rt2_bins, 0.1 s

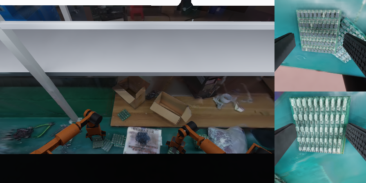R 302 -278 12, -6 -8 -100, 53 84 -9, 73. L 376 297 51, -14 3 -99, 13 -99 -5, 72. Base. Camera 56 1 1055, 61 0 -79, 0 -100 0

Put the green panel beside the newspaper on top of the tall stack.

0 127 127 128 128 128 128 0 128 128 128 128 128 128 1 128 128 128
